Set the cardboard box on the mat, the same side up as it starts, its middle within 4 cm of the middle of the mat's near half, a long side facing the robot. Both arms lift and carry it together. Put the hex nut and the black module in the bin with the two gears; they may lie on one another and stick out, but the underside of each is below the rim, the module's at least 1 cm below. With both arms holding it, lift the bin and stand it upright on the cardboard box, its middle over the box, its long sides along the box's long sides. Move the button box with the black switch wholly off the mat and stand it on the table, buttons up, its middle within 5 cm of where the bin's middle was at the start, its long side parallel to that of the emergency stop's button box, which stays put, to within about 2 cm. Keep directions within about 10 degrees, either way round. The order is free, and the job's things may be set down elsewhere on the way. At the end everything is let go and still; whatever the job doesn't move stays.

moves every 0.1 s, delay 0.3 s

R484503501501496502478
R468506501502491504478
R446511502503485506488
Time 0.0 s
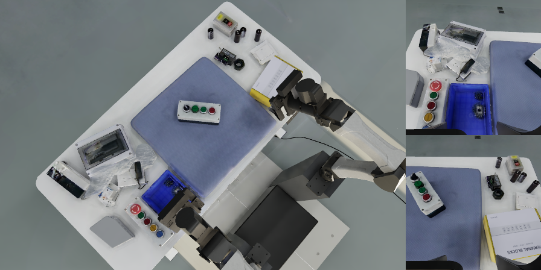C575 R565768352444567550567500574068 L479764258443564551566499575073

R431518502502481507508
R420521503503478508500
R414518503504476510500
R409512504506475512500
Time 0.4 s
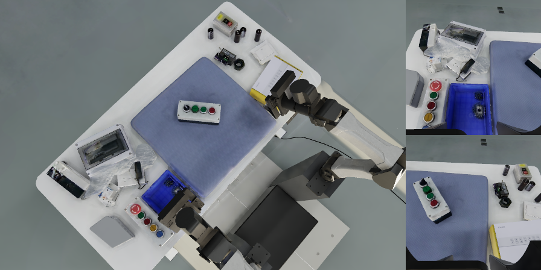C575 R551772352435563543557502582050 L479764258443564551566499575073

R407506504507474515500
R407505504507474515500
R409507502507473515500
R418513501506477512500
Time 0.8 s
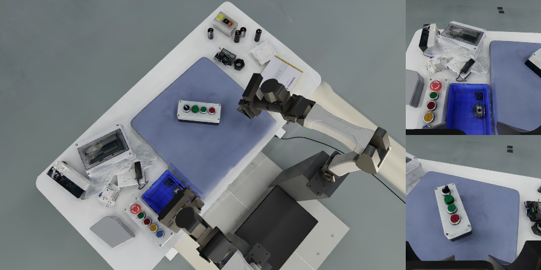C575 R527779353424558530539503592048 L479764258443564551566499575073

R427519498505480510500
R444524497503486506500
R455527497502490504500
R473520498501494502500
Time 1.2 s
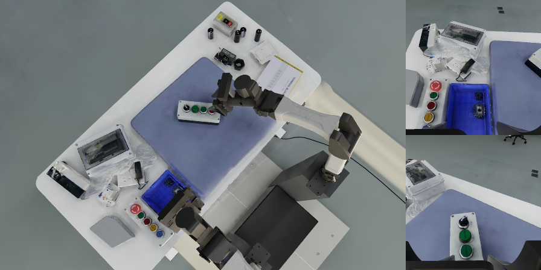C575 R499784355412546514516501599048 L479764258443564551566499575073

R485513498501496501500
R493507498
R495504498
R496506498
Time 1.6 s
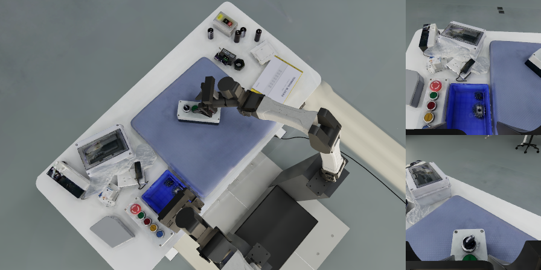C575 R491789355411544510511501599048 L479764258443564551566499575073

R497508497
R497508497
R498508498
R499506498
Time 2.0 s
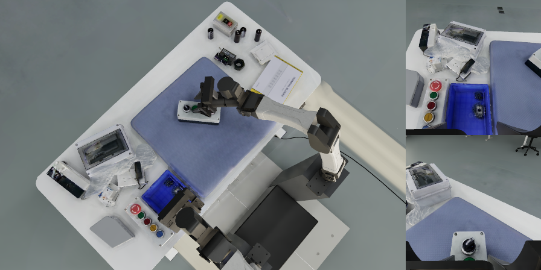C575 R490788355410542509510499599048 L479764258443564551566499575073

R500503499
hold
hold
hold
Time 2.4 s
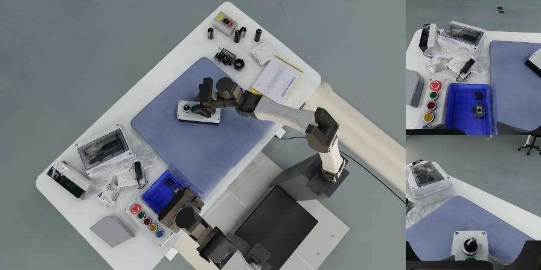C575 R489790354410543508509500600048 L479764258443564551566499575073

R497508500
R493516500
R496534498498500497500
R502548497496501494500
R509548496495502491500
R514544495494502490500
R515539495494502490500
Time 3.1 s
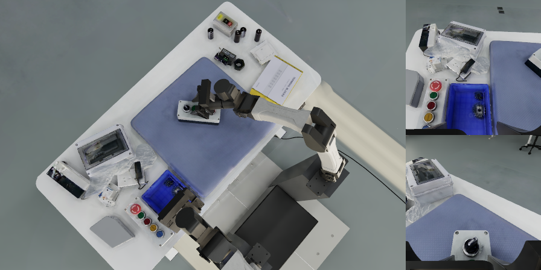C575 R488796354411544507508501600048 L479764258443564551566499575073

R515539495494502490500
R513534496495502491500
R511528497496502493500
R511528497496502493460
R511529497496502493460
R511529497496502493464
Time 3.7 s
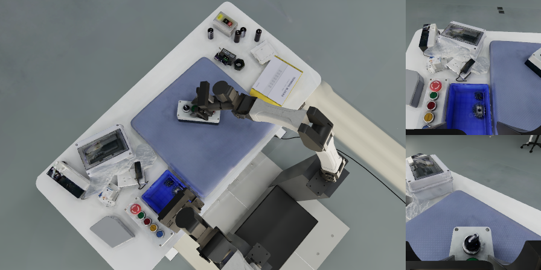C575 R487797354411544507508500600048 L479764258443564551566499575073

R511529497496502493476
R511529497496502493476
R511529497496502493476
R507503499498502497490
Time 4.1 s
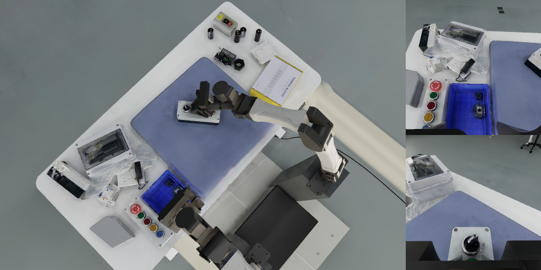C575 R487797354410544507508500600025 L479764258443564551566499575073

R503476501500501500490
R503467501
R503458501
R502460501
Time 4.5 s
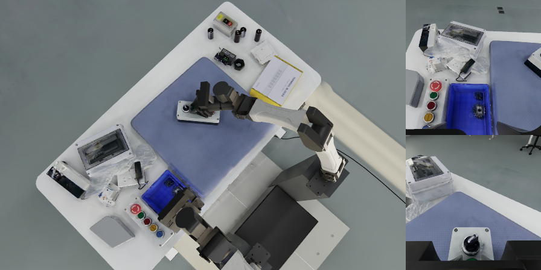C575 R487797354410543507508500600025 L479764258443564551566499575073

R501462502502501503490
R499463503503501505490
R499463503503501506490
R498463504503501506490
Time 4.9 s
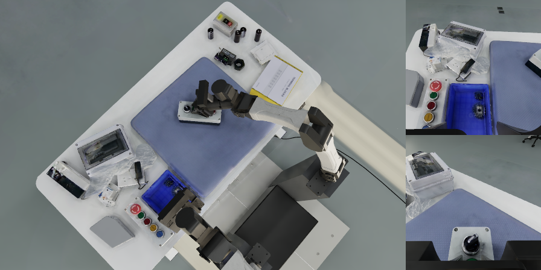C575 R488796353412548506508503600025 L479764258443564551566499575073

R498462504503501506490
R498463504503501506490
R497465503504501507490
R495467503504501508490
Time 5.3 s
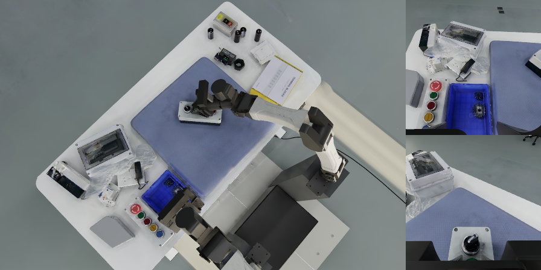C575 R488796353413549505508503600025 L479764258443564551566499575073

R494473504504500507490
R494483504503500506490
R495494503502500504490
R497502501
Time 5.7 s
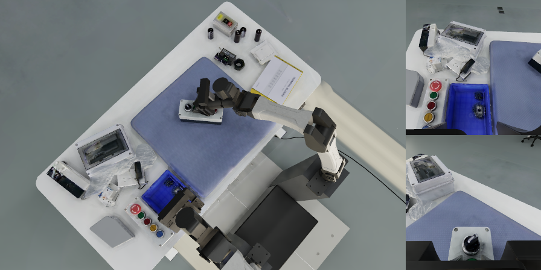C575 R489788354411546507509501600025 L479764258443564551566499575073

R499505500
R500507500
R501508499
R501509499
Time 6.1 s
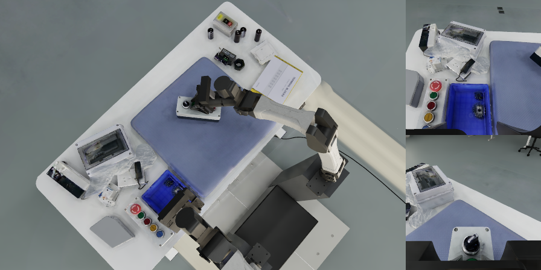C575 R487785354410542508509500600025 L479764258443564551566499575073

R502509498
R502509498
R501507499
R501504500
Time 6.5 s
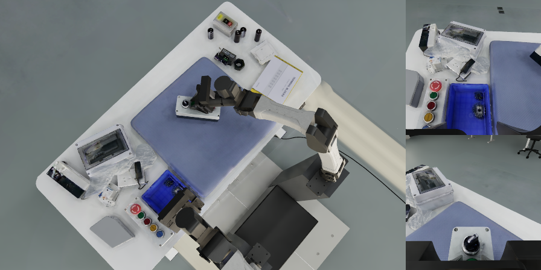C575 R487785354409542508509499600025 L479764258443564551566499575073

R500503500
R500503499
R487505491499504499490
R474506484499509499490
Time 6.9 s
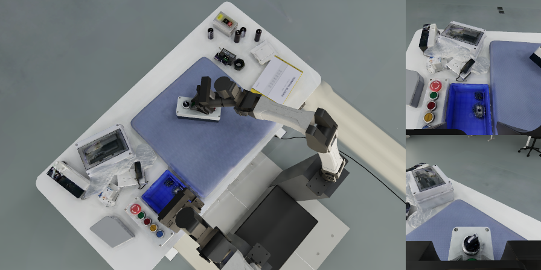C575 R487786354410542508509500600025 L479764258443564551566499575073

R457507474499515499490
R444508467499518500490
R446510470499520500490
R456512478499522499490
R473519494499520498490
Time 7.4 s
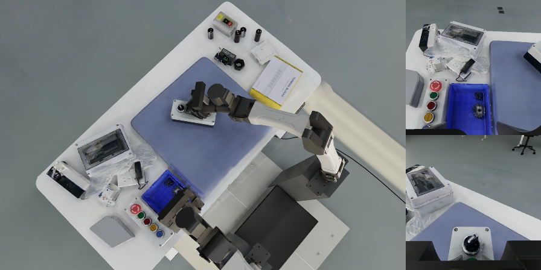C575 R477787346411542516517500599025 L479764258443564551566499575073

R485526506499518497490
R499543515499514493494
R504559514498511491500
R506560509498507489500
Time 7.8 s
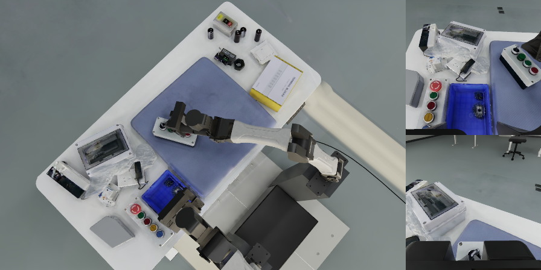C575 R462783335410535526529501596000 L479764258443564551566499575073

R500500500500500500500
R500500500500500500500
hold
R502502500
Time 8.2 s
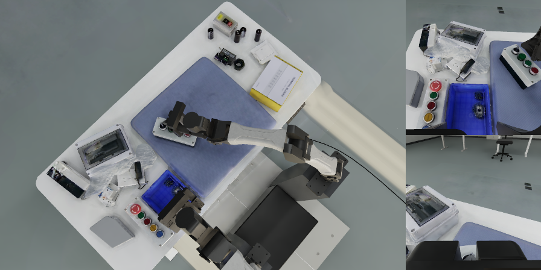C575 R461788337412535532535502594000 L479764258443564551566499575073

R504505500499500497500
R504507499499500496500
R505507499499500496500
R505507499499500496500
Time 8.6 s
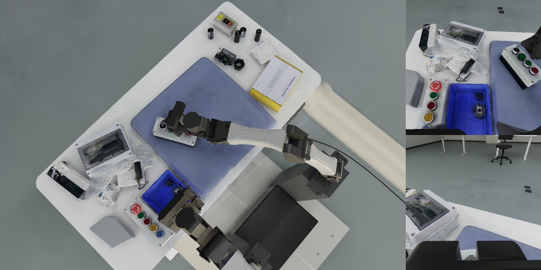C575 R460786338411532533535502594000 L479764258443564551566499575073

R517496496499500496500 L507504515501505500500
R529484493498501496500 L513507530503510500500
R549483502494503498540 L522513550505517501500
R560482515489505501540 L526520562505521500500
R570493532484508503533 L531529571505525499500
R573503546481510504511 L533531576506526499500
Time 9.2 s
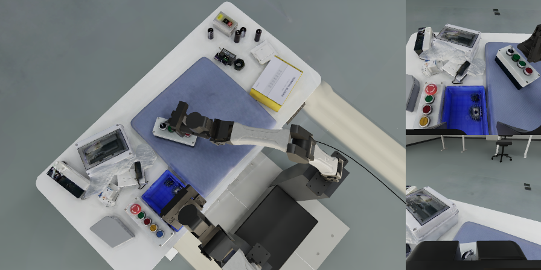C575 R468784336412535532535503593007 L482762265445560558572499569073

R575512550479511504500 L534529579507528500500
R574515544478509504500 L534525581509529501500
R571513537477507506500 L534523582509529502500
R570509533477506507500 L535520582510529502500
